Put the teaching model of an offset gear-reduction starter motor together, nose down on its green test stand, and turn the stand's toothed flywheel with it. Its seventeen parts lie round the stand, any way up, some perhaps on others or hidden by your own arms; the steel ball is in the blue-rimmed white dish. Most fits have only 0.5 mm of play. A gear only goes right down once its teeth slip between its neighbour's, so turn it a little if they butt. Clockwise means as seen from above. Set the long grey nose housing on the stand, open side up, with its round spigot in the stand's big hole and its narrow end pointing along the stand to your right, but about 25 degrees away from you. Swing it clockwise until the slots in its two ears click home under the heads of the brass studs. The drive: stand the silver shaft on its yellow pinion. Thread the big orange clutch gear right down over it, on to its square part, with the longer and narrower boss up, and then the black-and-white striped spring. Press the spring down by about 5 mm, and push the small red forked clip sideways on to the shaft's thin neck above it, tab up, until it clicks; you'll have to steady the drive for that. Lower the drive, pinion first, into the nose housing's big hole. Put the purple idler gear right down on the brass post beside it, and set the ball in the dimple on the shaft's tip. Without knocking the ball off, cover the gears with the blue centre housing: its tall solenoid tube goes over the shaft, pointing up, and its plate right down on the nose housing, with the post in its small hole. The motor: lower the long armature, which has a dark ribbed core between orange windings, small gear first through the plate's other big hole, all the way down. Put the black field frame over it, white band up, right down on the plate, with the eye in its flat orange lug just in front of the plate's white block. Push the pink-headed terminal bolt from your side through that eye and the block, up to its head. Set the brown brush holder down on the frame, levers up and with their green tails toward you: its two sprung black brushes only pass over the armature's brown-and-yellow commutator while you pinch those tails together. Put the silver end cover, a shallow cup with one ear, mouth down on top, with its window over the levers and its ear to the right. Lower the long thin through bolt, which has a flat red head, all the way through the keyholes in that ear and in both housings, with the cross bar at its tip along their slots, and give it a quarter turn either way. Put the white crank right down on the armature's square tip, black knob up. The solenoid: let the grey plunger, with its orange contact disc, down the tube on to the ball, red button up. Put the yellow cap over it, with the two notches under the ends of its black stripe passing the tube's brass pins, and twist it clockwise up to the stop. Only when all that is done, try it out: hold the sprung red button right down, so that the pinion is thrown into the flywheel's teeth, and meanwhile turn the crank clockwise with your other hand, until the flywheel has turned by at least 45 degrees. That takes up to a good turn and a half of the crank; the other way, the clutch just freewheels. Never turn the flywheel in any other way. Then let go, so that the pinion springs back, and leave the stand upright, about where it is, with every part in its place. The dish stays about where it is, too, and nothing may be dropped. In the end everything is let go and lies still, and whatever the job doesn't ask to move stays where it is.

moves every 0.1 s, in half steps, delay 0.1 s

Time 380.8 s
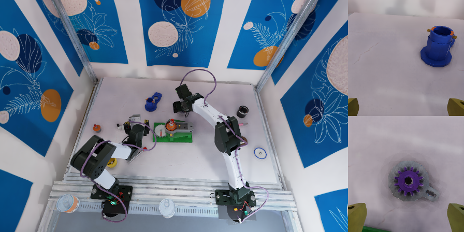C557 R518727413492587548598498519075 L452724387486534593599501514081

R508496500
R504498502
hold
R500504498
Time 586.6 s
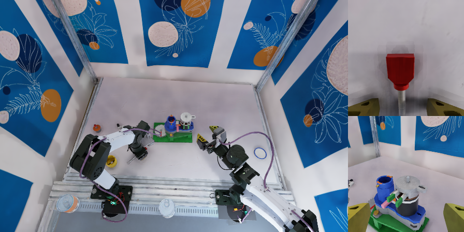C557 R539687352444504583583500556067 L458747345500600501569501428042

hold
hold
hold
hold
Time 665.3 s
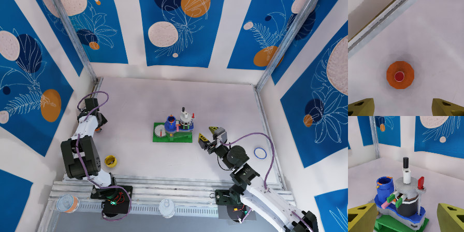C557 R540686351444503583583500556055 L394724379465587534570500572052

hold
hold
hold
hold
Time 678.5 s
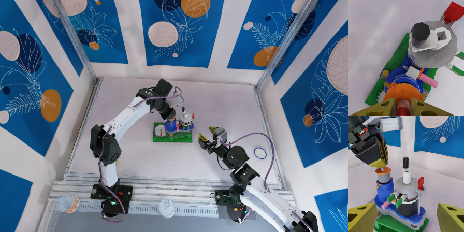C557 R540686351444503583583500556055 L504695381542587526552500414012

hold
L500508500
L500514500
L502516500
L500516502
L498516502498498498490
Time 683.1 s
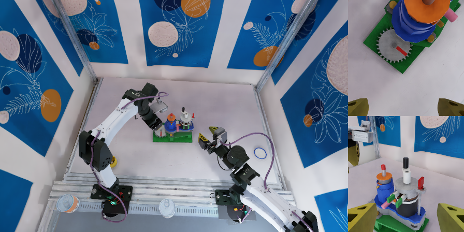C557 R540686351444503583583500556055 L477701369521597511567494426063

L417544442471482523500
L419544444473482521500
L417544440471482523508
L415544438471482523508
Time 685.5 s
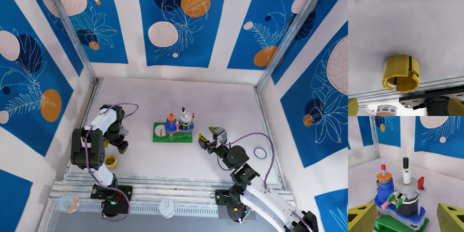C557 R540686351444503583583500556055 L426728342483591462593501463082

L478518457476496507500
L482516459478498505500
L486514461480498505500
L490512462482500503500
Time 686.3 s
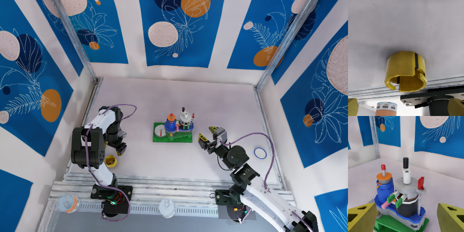C557 R540686351444503583583500556055 L423730339482589458593502464082

L497502478488500501500
L497498484492500500500
L499496488494500500500
L500496490
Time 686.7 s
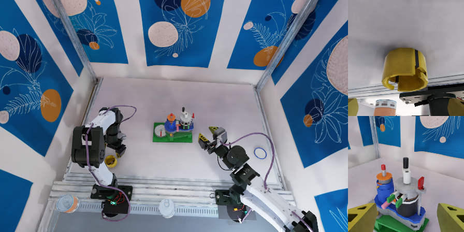C557 R540686351444503583583500556055 L422731337481587455593502464082

L500496492
L500498494
L500498496
hold
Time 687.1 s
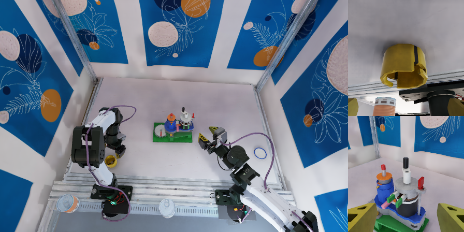C557 R540686351444503583583500556055 L422731337481586453594501465082

hold
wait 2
L498520490
L493534482
L491542484502502500500
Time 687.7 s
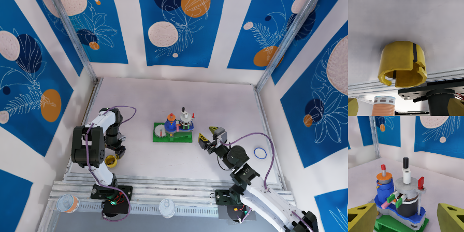C557 R540686351444503583583500556055 L422732334481585451594500465082

L492542502508504500500
L493538512512504499500
L495536514512504499500
L495532514512504499500
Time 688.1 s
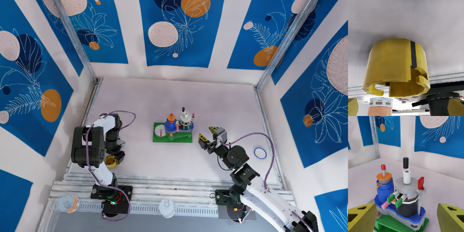C557 R540686351444503583583500556055 L421737329481583448594499465082

L495528514512504499500
L495526514512504499500
L495526514510504500500
L495526514510504500500
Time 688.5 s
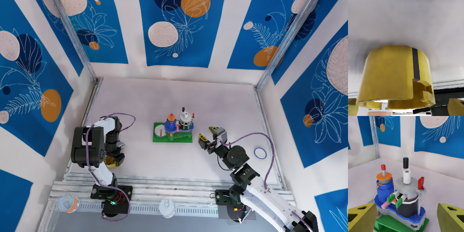C557 R540686351444503583583500556055 L420740328481584449594499465082

L497522516510502500500
L497518516510502500500
L499514518510502500500
L499512518510502500500
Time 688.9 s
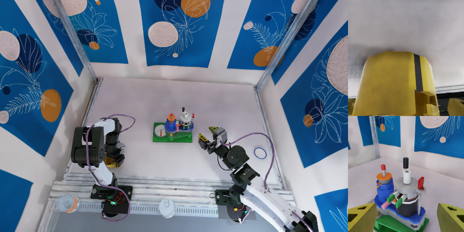C557 R540686351444503583583500556055 L420741328481584449594500465082

L499510518510502500500
L499510518508502500500
L499508514508502498500
L498506510
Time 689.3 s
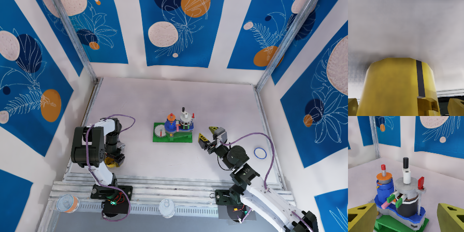C557 R540686351444503583583500556055 L420742329481585451593500464082

L500502506
hold
hold
hold
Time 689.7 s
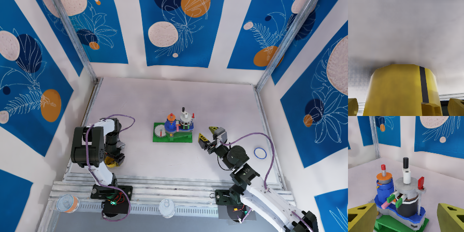C557 R540686351444503583583500556055 L420743330481586453593500464082

L502498500500500500463
L502498500500500500463
L502498500500500500480
L500498500500500500489
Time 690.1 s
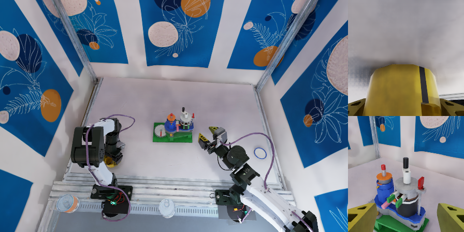C557 R540686351444503583583500556055 L420743330481586453593500464057

L500498500500500500489
L500498500500500500489
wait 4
R484496499504504504500 L504472494496502496490
R468492499510508510500 L507444486494502492490
R446500490511504512500 L512442495500504490490
R439518487506502510500 L514452507507506488490
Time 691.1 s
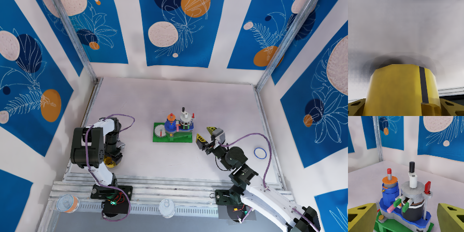C557 R535685350442500582582500558055 L420740329481586452593500463057

R439524483504500510500 L515468513509506486490
R439518481505500512500 L517478515511506483490
R439516481505500512500 L517480523513504483490
R439518479505498512500 L517480527517504483490
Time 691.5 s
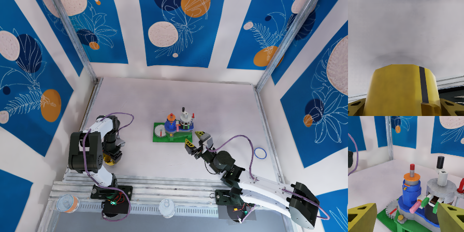C557 R522691346437500578578501563055 L421736331483589457591498459057

R465508488505502512500 L515484523513502487490
R465508488505502512500 L515488521513502485490
R457510484503500512500 L515490525515502485490
R439530477500496506500 L515490529519504483490
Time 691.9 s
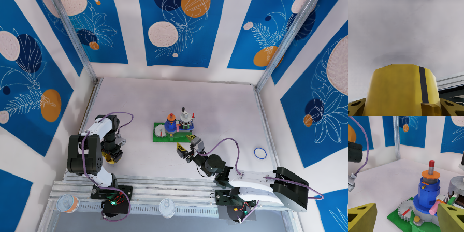C557 R513695343435499576576501565055 L422735332486591461590495457057

R455518484500498506500 L513492529517502487490
R453502486503498512500 L514494533519502485490
R445496486503498514500 L516494535521502485490
R427512479502494508500 L516494537523504483490
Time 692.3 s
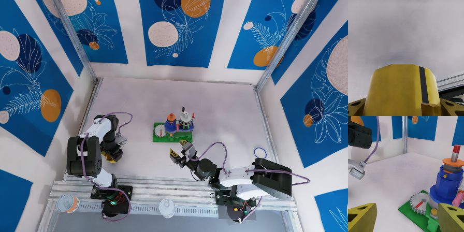C557 R504703339432502573573500568055 L423734333490593464589493455057

R445510482500496506500 L516494535521502487490
R447512482500496506500 L520496543529506479490
R443518483500496506500 L526496553537510472490
R449520484 L526496551535508474490
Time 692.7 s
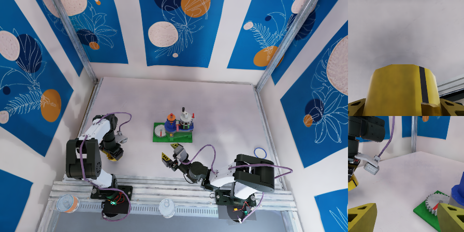C557 R494707335428502570570500572055 L425734336494596472587491452057

R447528482500496500500 L530498551537512470490
R443526481500494502500 L534502550537514468490
R449524484 L528502545533512470490
R469518489 L532498553539514468490
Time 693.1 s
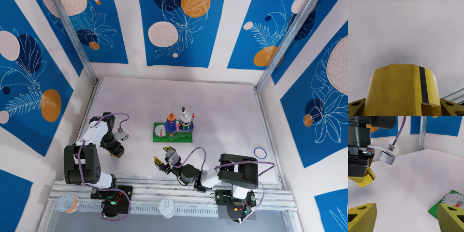C557 R484713332425504566566499575055 L428733341505599487583488445057

R490504494 L535496558542516464490
R496498498 L539494566548518462490
R496500498 L541490572552518460490
R496502498 L543488574556520457490
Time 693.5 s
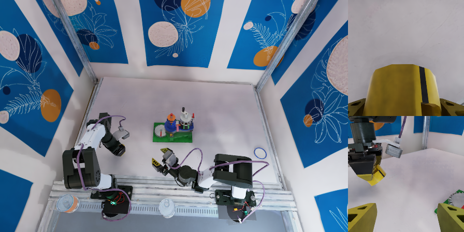C557 R483713332425503566566499575055 L431734345517599498578485439057

R496504498 L544486576558522457490
R496504498 L544482578558522457490
R498504498 L546478580560522457490
L544474582562522457490
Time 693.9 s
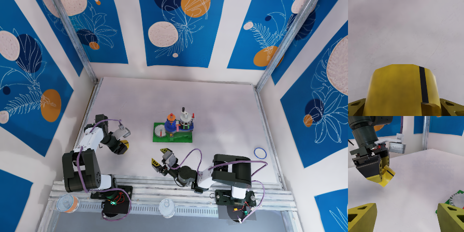C557 R483713331425503566566499575055 L436734351534593514571485431057

L544472580562522457490
L542474578562522457490
L539478574560522455490
L539482568556522455490
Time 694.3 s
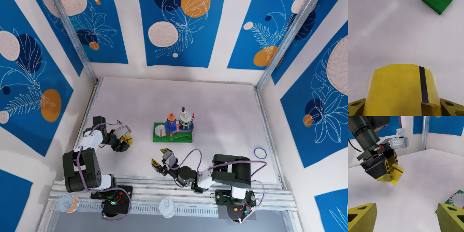C557 R483713331425503566566500575055 L441733358551581529563488423057

L537480564552522460490
L531476559548518466490
L526476551543516472490
L520482541537512476490
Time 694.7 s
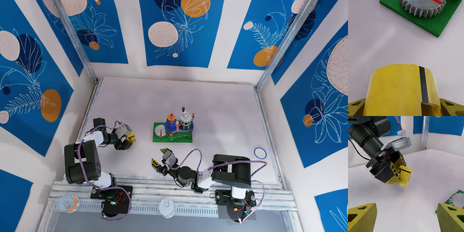C557 R483713331425503566566500575055 L445735363564568536555491417057

L518486535533512478490
L517490531529510479490
L517490531529510481490
L515486529527510483490
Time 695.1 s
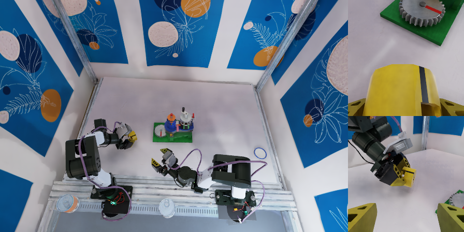C557 R483713331425503566566500575055 L446736366570560539552494415057

L513482525523508485490
L511480522521506487490
L511480518517506487490
L511482514515506487490
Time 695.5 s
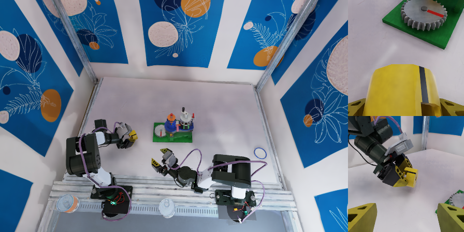C557 R483713331425503566566500575055 L447736368571557541551497414057

L511482512513506487490
L508484510512504489490
L504486508510504494490
L502492506506502496490
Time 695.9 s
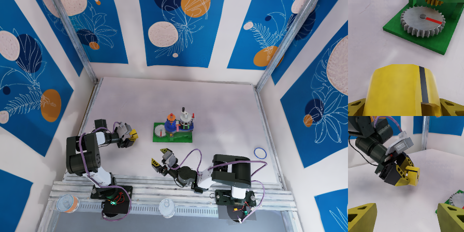C557 R483713331425503566566500575055 L448735369574552542549499413057

L500496502
hold
hold
hold
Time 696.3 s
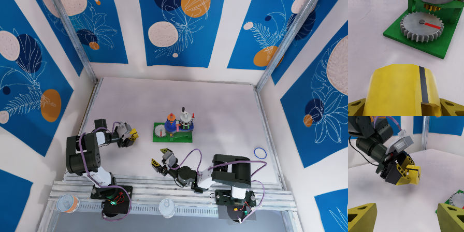C557 R483713331425503566566500575055 L448734369576550542548500413057

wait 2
L498512500
L498522500
L498520500
L498522500
L498518502
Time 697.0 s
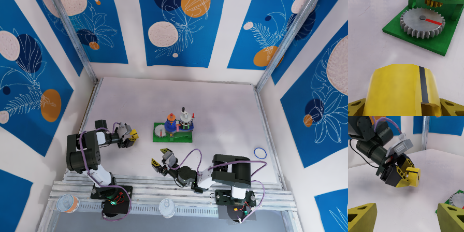C557 R483713331425503566566500575055 L448736369576550542549499413057

L498520502
L498522500
L498520500
L498520500
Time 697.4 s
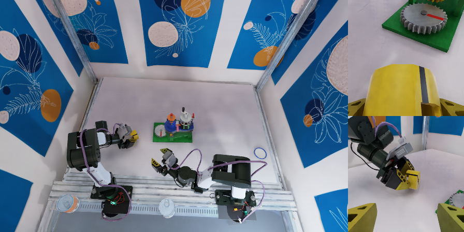C557 R483713331425503566566500575055 L448739369576550542549499413057

L498516502
L498510502
L498506502
L500504500
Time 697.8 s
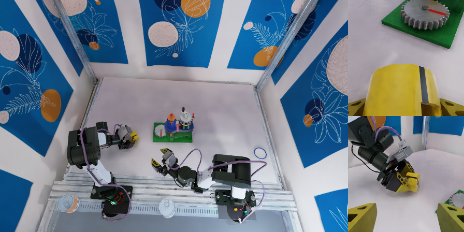C557 R483713331425503566566500575055 L448741370576550542549499413057

L500504498
L500506498
L500506498
hold
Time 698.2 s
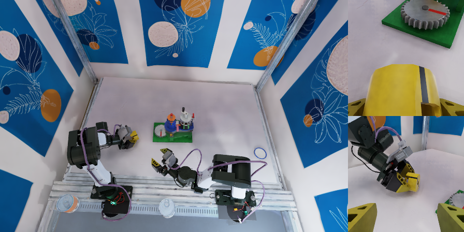C557 R483713331425503566566500575055 L448741369576550542549500413057

hold
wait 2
L500500500
hold
L500500500500500500532
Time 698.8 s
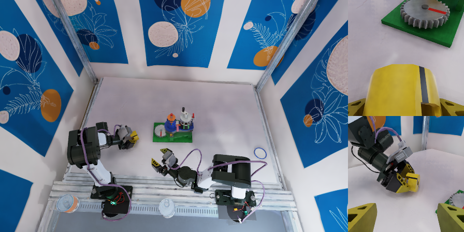C557 R483713331425503566566500575055 L448741369576550542549500413057

L500500500500500500532
L500500500500500500521
hold
hold
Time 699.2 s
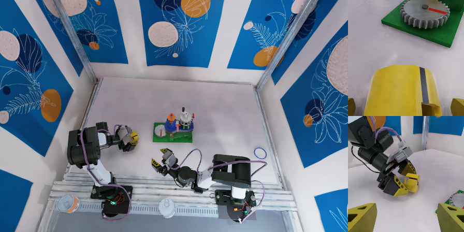C557 R483713331425503566566500575055 L448741369576550542549500413088

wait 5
L491494480496502498500
L484488461492506498500
L470468453486504501500
L466444454482502503500
L471418477481500517500
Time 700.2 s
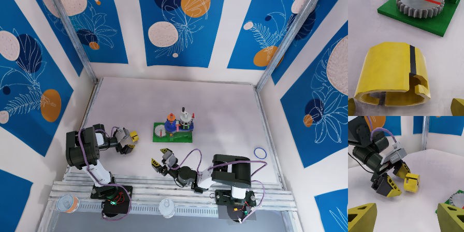C557 R483713331425503566566500575055 L444741365575553540549497413088

L477414487473496527500
L494430492470496539500
L504446494468496546500
L512470491464496548500
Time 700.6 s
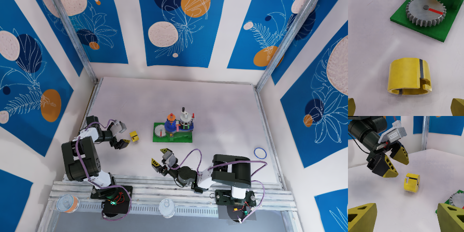C557 R483713331425503566566500575055 L440728367566564539549501413088

L506482494462492550500
L500490494464488550500
L498492494464486552500
L498492494466486552500
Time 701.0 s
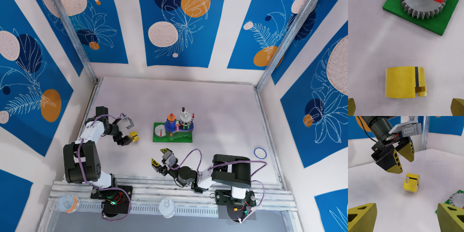C557 R483713331425503566566500575055 L444726368551582528547501412088

L498494496466488554500
L498498496466488554500
L498498496466490556500
L498498498466490556500
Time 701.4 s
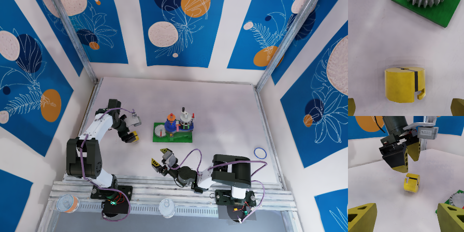C557 R483713331425503566566500575055 L447725369531594517546501411088

L498496500469490557500
L498500498471490557500
L496500494471490557500
L488498491478490545500
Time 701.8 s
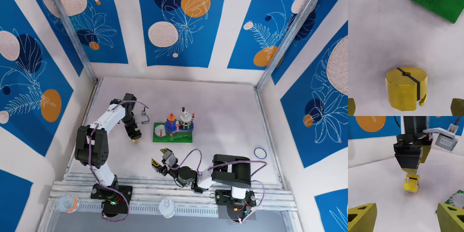C557 R483713331425503566566500575055 L452727372506600502545499410088

L483496489480490543500
L481494487482490541500
L490494492482494541500
L490494490486494535500
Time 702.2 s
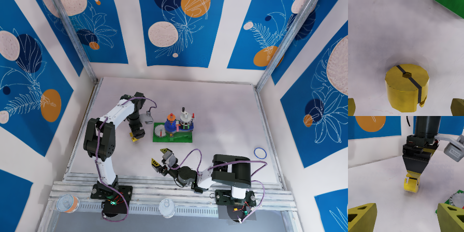C557 R483713331425503566566500575055 L453729373491599494546499411088

L487494487484494535500
L485492487484494537500
L490492490482496541500
L487492487484498537500
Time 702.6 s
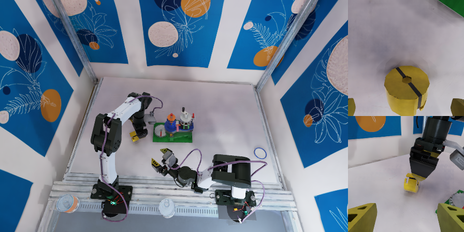C557 R483713331425503566566500575055 L454731374482598489547498412088

L483486483487498529500
L477480481491496522500
L477478485495496518500
L481480489497498516500
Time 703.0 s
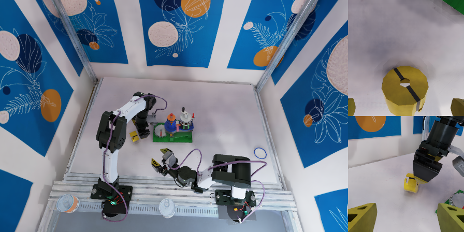C557 R483713331425503566566500575055 L455732374475596484547498412088

L481482489497498516500
L485484489497500514500
L489488488494500510500
L494494490496500506500
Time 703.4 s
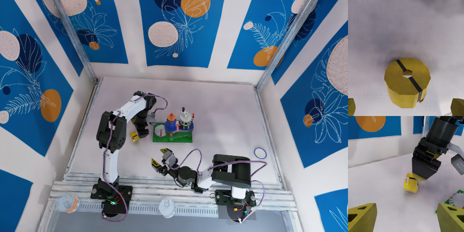C557 R483713331425503566566500575055 L453730373470594484548501412088

L498498494
hold
hold
hold
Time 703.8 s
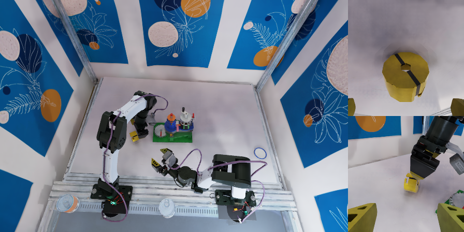C557 R483713331425503566566500575055 L452729372468593483548501412088

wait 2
L494524496
L488540495
L484552493
L486548501506500496500
L490540508508500494500
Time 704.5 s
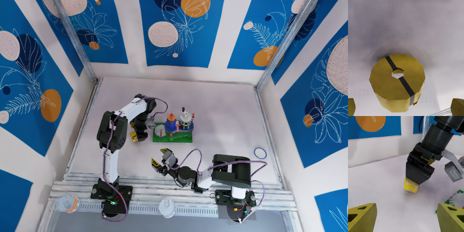C557 R483713331425503566566500575055 L451734369467592480548498412088

L493528514510500494500
L491520516510500494500
L491520512508502494500
L488520509506502496500
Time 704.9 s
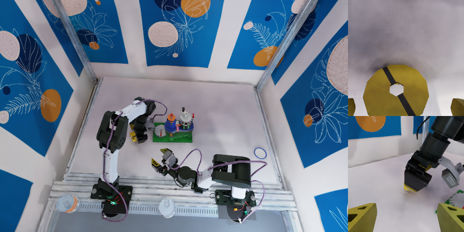C557 R483713331425503566566500575055 L450739369467593481549499413088

L488520509506502496500
L488520511506502496500
L488520511506502496500
L490514510506502496500
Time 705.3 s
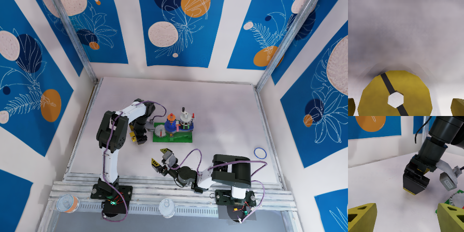C557 R483713331425503566566500575055 L450741369468593481549499413088

L492510510506502496500
L492506508506502496500
L492506508
L492504508
